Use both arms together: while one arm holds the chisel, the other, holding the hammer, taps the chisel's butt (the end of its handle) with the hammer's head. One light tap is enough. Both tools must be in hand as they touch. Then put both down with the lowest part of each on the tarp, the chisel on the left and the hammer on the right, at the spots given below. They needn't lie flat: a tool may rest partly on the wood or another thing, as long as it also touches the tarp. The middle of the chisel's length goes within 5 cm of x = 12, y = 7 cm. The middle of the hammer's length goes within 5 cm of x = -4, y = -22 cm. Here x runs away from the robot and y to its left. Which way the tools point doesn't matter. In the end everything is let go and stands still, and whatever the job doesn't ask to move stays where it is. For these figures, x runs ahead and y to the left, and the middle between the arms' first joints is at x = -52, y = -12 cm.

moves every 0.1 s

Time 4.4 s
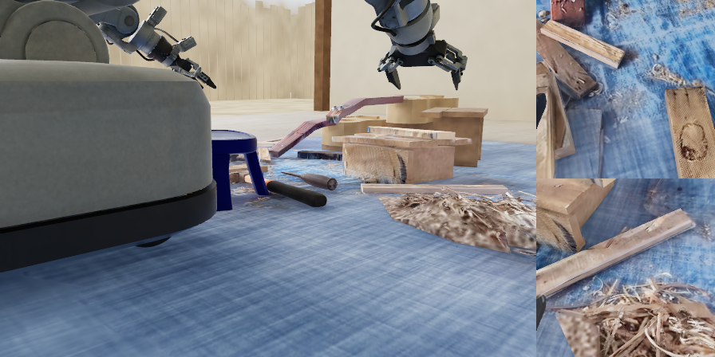C510 R573502486543560568585500447101e477434375 L460502610572560536545499411102e346441516

R492502506499496500460 L509502492501506501463
R484504513498492501460 L518504485501512503463
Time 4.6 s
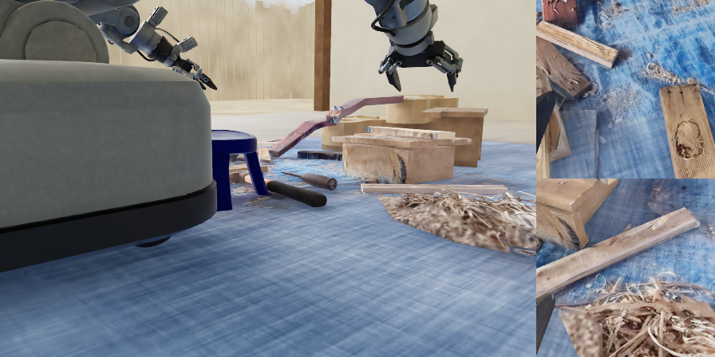C510 R571503487540561569587500450083e478434375 L462503607573561532540500408084e345440519

R477506519498489501461 L525505480501515504472
R475507520498488501480 L529505480502515504490
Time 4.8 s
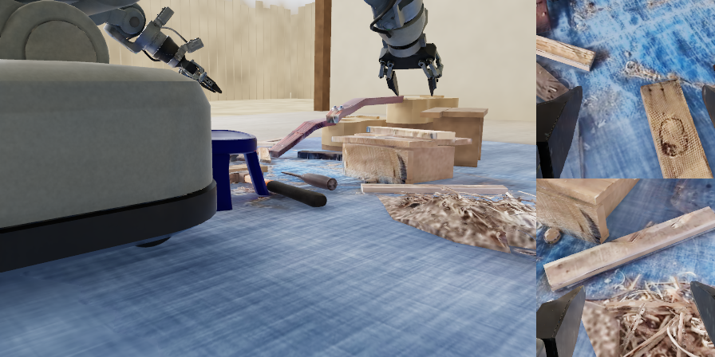C510 R566504491534562571590500457058e481433375 L467504603574563525530502405066e345440524

R480506516498491501492 L523504483501512503500
R481506515498492500500 L523504483501512502500
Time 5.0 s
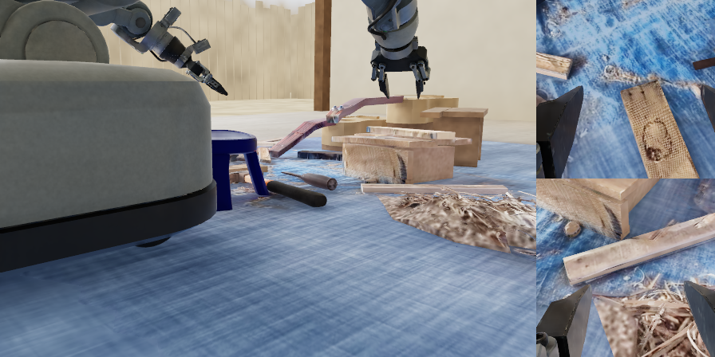C510 R563505494530563572593499462054e483433375 L471505599574564519522503402065e346440529

R477507517498490501500 L526506481502514503500
R479506516498491501500 L523505484501512503500
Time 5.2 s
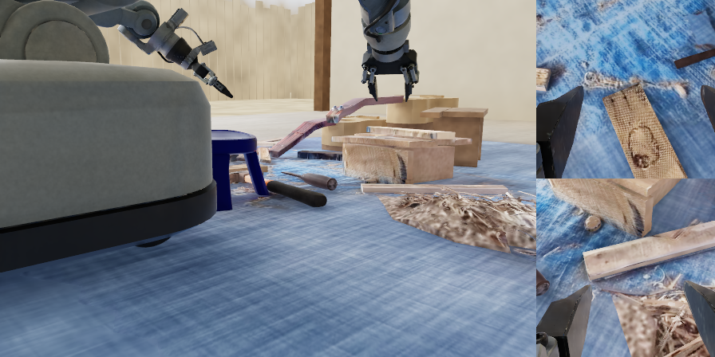C510 R559506497525564573595500468054e485433375 L475506595575565513514504401065e347440532

R481507515498491500500 L523504485501512503500
R477509517498490501500 L526507482502515503500
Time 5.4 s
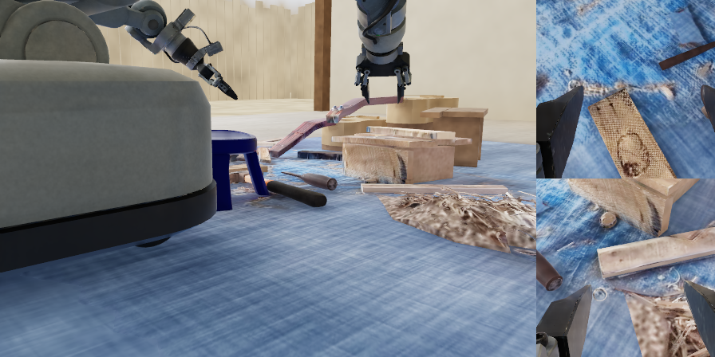C510 R555507500521565573596499473054e487433375 L479507592574567508506505400065e349440537

R481508514498492501500 L523505484502512502500
R481508514498492501500e517499504 L522506485502512503500
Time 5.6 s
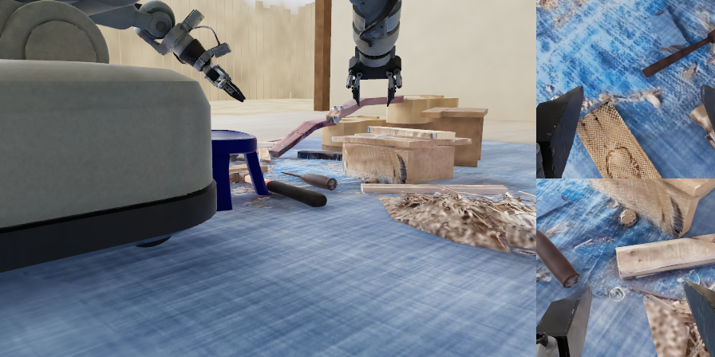C510 R550509504515566573598500481054e491433377 L485509587573569500494506400065e353441543

R477511516497490501500e520500506 L526508481501514504500e520502530
R480509514498491501500 L523505486501512503500
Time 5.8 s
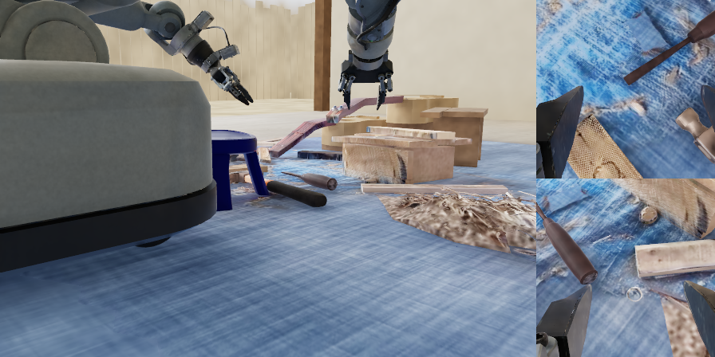C510 R547510506510567573599500486054e494433377 L488510583571570495486506401065e355441547

R481510514498491501500 L522507486502512503500
R479512515498490501500 L524510482502514503500
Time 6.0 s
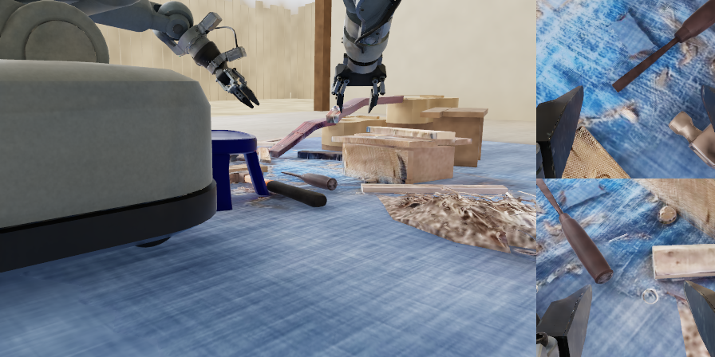C510 R542513510504568573600501494054e497434379 L493513579568572488475507403065e360442552

R481510513498491501500 L523506485501512502500
R481511512498491500500 L523508486501512503500
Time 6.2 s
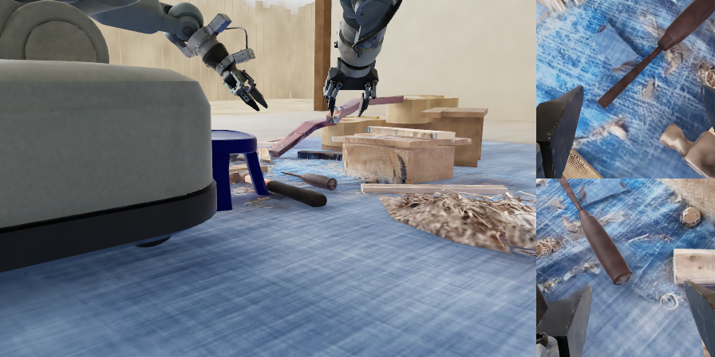C510 R539514512500569572600501499054e499435381 L496514576566573483469507405065e364442555

R479513514497490500500 L525511484502514503500
R481511513498492501500 L523508485502512502500
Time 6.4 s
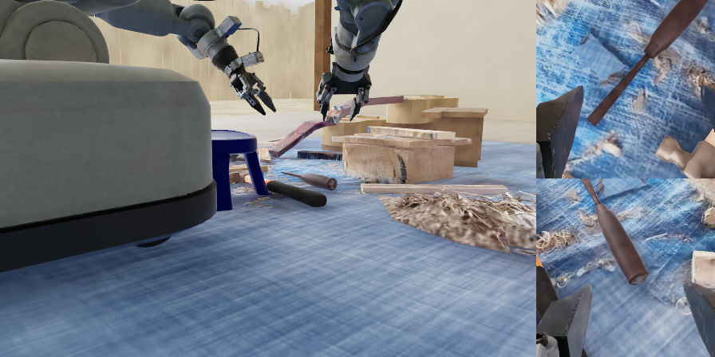C510 R535517514495571571600501506054e501436383 L501516572562575478460507409065e370443558

R481512514498492501500 L521510487502512503500
R478515514498490501500 L524512484501514504500
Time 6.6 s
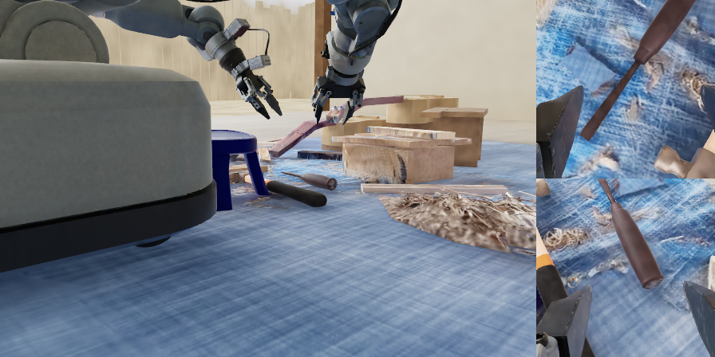C510 R531519517491571569599501511054e503437386 L504518569559577474452507413065e376444561

R481512513498492501500 L522510487501511502500
R483514512498492501500 L521512488502512502500
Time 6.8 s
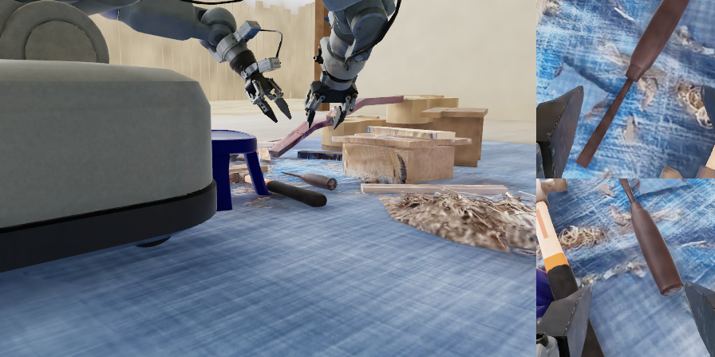C510 R526522520485573567598502519054e505439390 L510521564554578468442506419065e385445563

R479517513498490501500 L521517485502514504500
R482515511498491501500 L522512487501512503500
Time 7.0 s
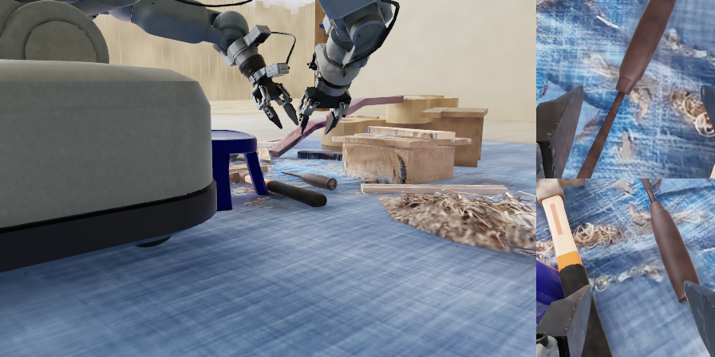C510 R522525522480573565597503526054e507441394 L514524560548579463434505425065e392446565

R483516510498491501500 L519515490502512503500
R481519512498490501500 L520520489502514504500
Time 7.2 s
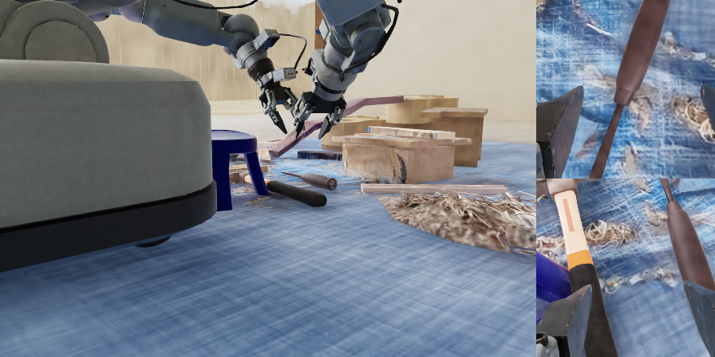C510 R520527524477574563595504530054e508442396 L516527559545581461430505429065e397446566

R483517510498492501500 L518516489501511503500
R486516508498493501500 L515516494502509503500
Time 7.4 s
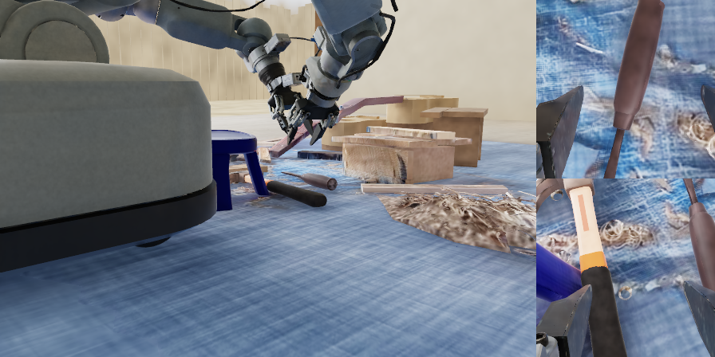C510 R515531526471575560593505537054e510444401 L521531554538582457422504437065e408446566

R488516506498493500500 L511518496502510503500
R488516506498493501500 L513515493501509503500
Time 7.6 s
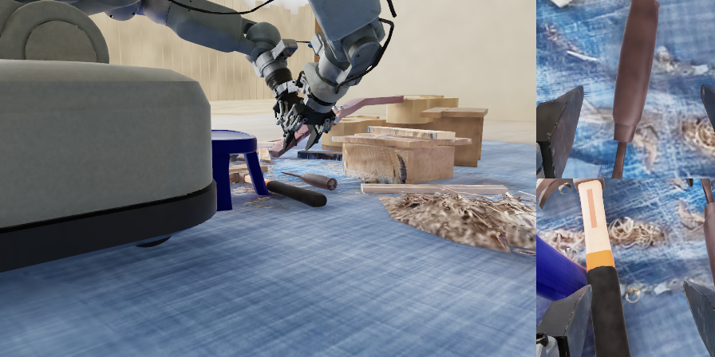C510 R513534528468575558590506542054e511445404 L523534552534583455418503443065e414445566

R490513505499495501500 L509513499501507503500
R495509503499497500500 L505509501501504502500
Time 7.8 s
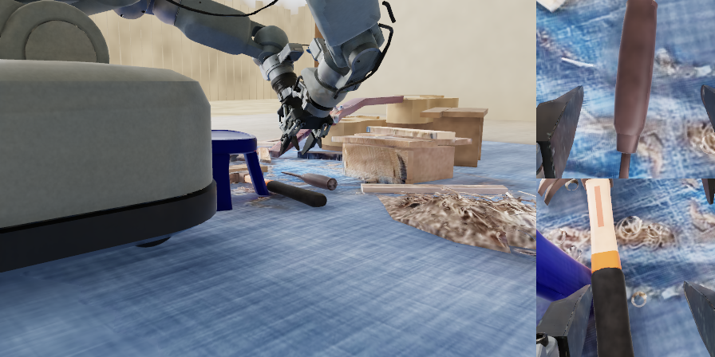C510 R511537529466576556589507545054e512446407 L525537551530583454415501447065e419445565

R494507502499497500500 L504507502501504501500
R495506503499497500500 L504507501501504501500
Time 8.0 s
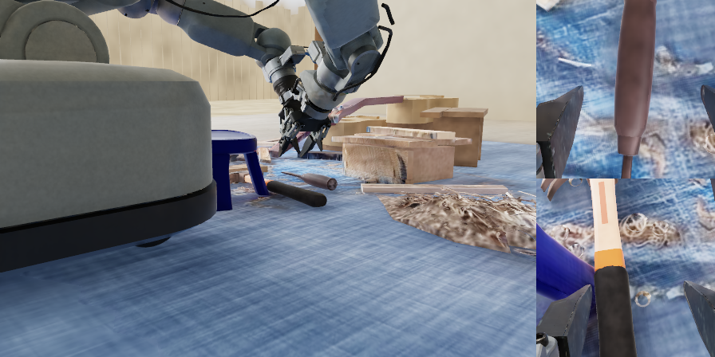C510 R511538529465576555588507546054e512446408 L525539550528584453414501449065e422444565

R495506502499497500500 L505506501501504501500
R496506502500497500500 L504506501501504501500
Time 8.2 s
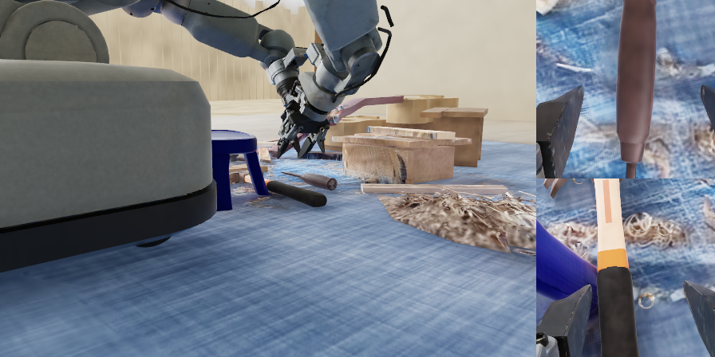C510 R510539529464576554587507548054e512447409 L526540550527584453412500452065e425444564

R496506502500497501500 L503506502501504501500
R495507502499497501500 L504505501501504501500
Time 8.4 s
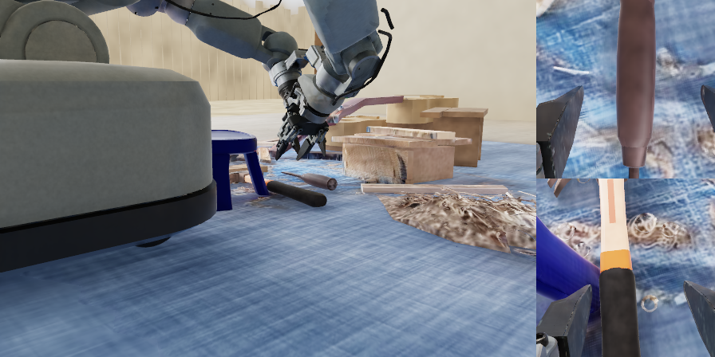C510 R509540530462576553586508550054e513447411 L526541549525584452411500454065e427443564

R497506501 L503504502501503501500
R498503501 L502501503e507494505
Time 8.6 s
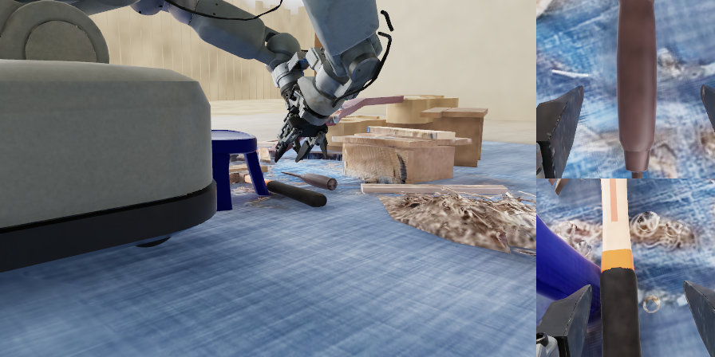C510 R509541530462576552586508551054e513447412 L527542549524584452410500456065e429443563

L501500504e503495506
L501499506
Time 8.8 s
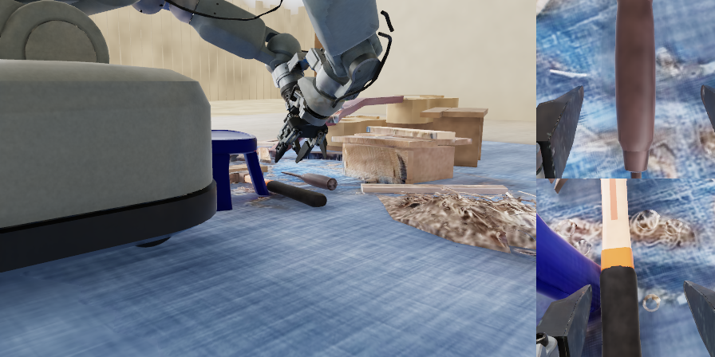C510 R509541530462576552586508551054e513447412 L527542549523585452410499456065e430442564

L502499504
L502498504
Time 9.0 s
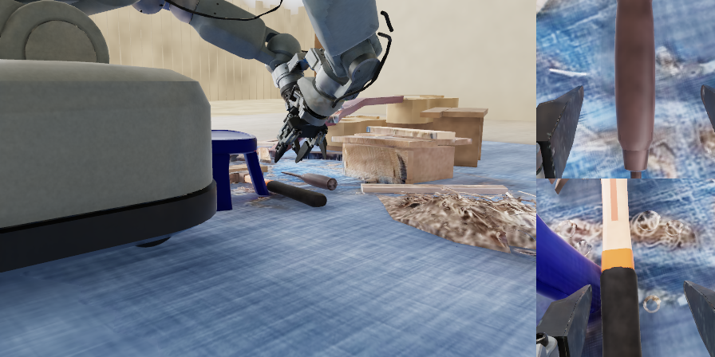C510 R509541530462576552586508551054e513447412 L527542549523585452410499456065e430442565

L502498504
L502499503
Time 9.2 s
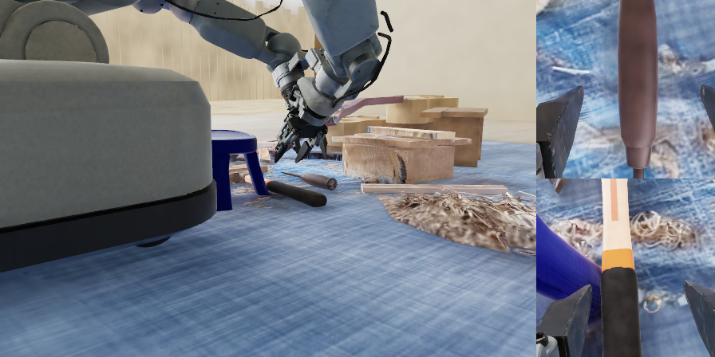C510 R508541530462576552586508551054e513447412 L527542550523585452410500456065e430442565

L501499501
hold
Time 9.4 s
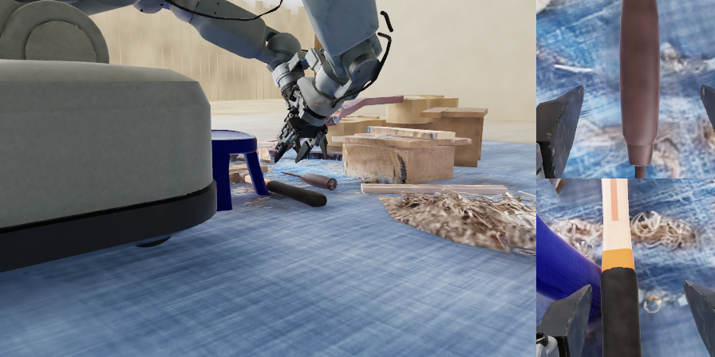C510 R508541530462576552586508551054e513447412 L527542550523585452410500456065e430441565

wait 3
R498508495502499499494 L501508499
R497516490504499498494 L501517498
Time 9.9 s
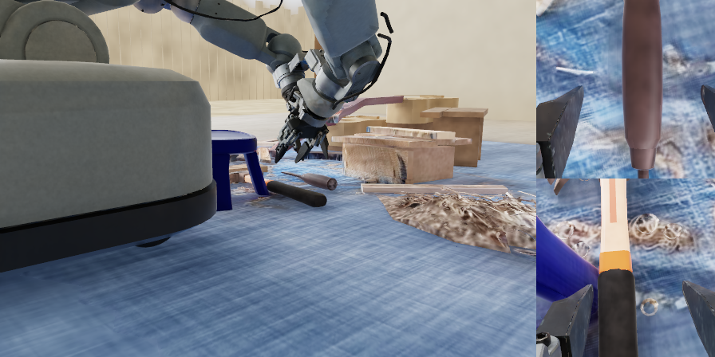C510 R508542530462575554585505552051e512447411 L528544549524585452410500456065e431442564

R495525486504500499500 L499523498
R495525488503501499500 L498522501
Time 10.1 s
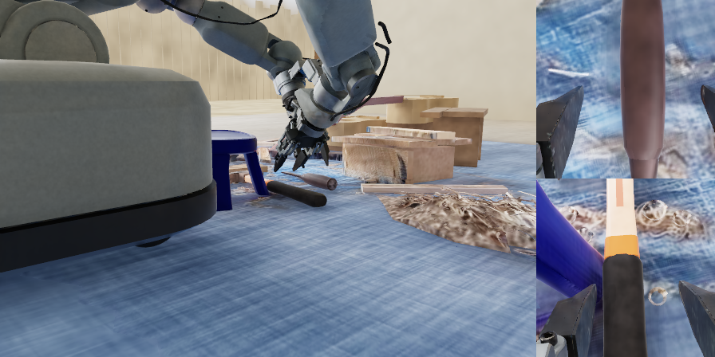C510 R508546528463574556585503552048e511448410 L528547549524584452410500456065e433442562

R497522491 L498518502
R496515494501500500500 L498514502
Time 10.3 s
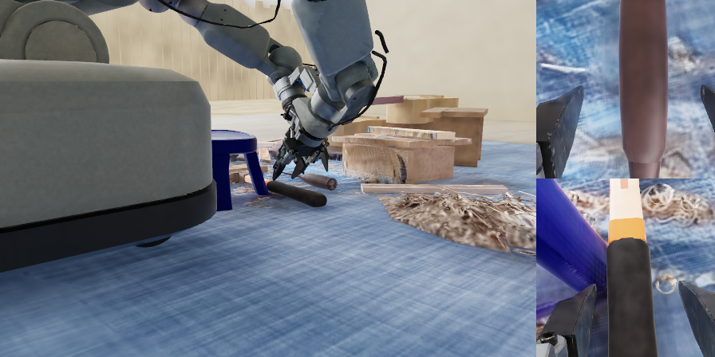C510 R507550526463573557585502552048e509449410 L528551549523585452410500456065e436442561

R498512497502500499500 L498511502
R498511498 L499510502
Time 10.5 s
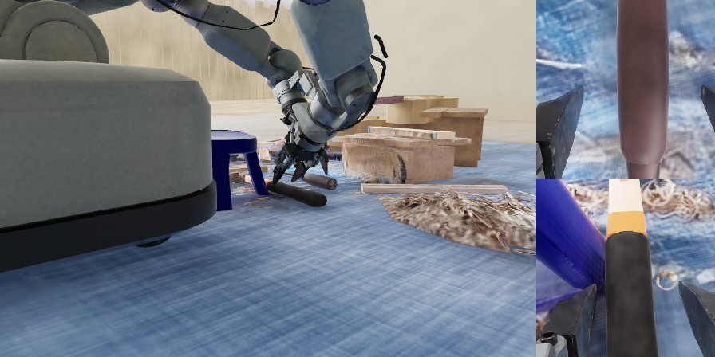C510 R507552526464573558585500552048e508449411 L528553549523585452410500456065e438441560

R496511498501501500500 L500508501
R498509499 L499508501
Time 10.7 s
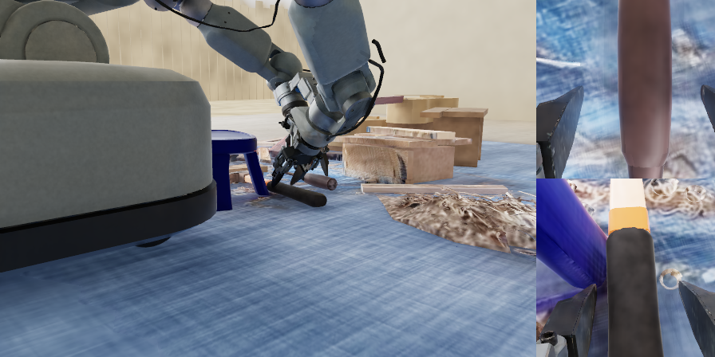C510 R506554526464572559586500552048e508450411 L528554549523585452410500456065e439441559

R498508498501500500500 L499507502e508495501
R499507500 L499506502e509495501
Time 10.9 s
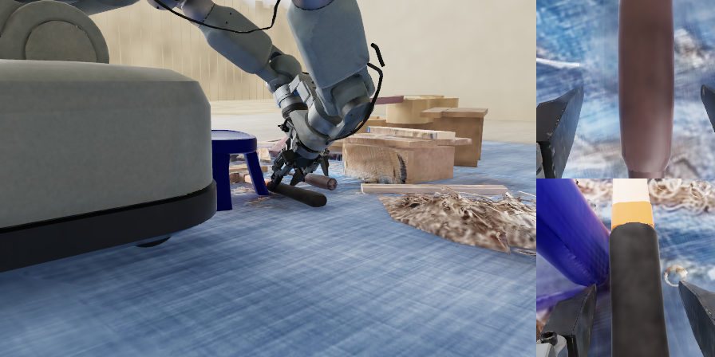C510 R506555526464572560585499552048e507450412 L528556549524584452410500456065e441440559

R499508500 L497507503
R500505501500500500460 L499504501500501500460
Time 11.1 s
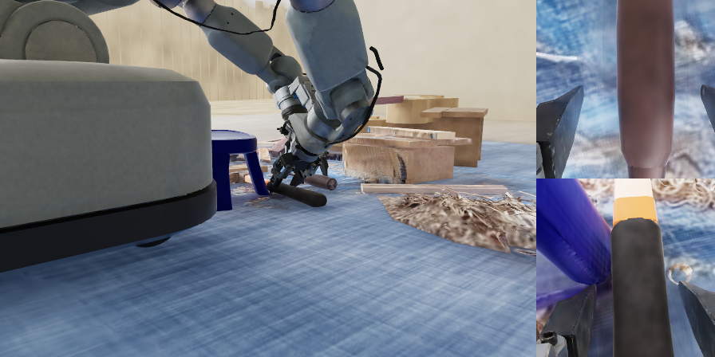C510 R505557526464572560585499552043e507450412 L528557549523585452410500456060e442440559

R500502500500500500460 L499502500500501500460
R501500500500501500461 L500501501501500500460
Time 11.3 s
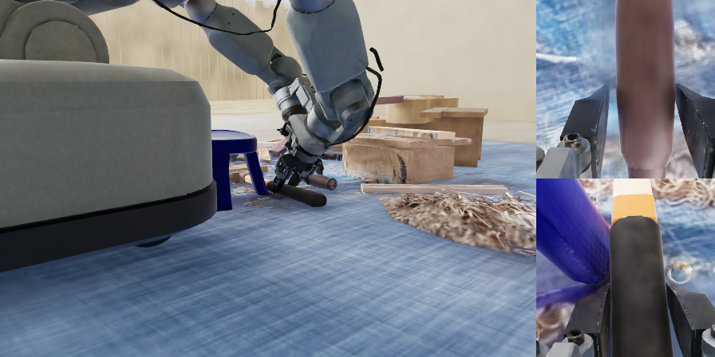C510 R505557526464572560585499552032e507450413 L528557549523585452410500457031e442439558

R500500500500501500468 L499501501501500501464
R500500500500500500468 L499501499500500500475
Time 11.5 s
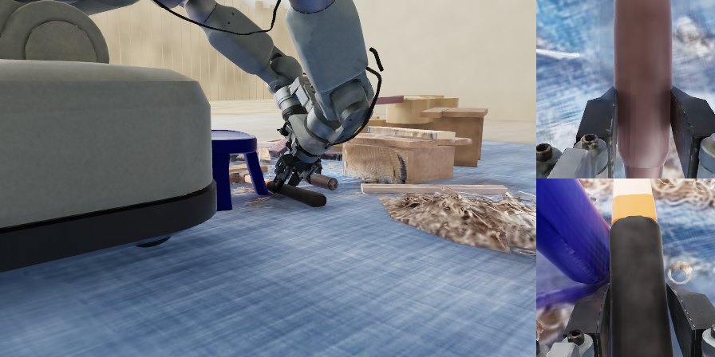C510 R505557526464572560585499552032e507450413 L528557549523585453410500456026e442439559

R500500500500500500468 L499501498500500500475
L499501499500500500475
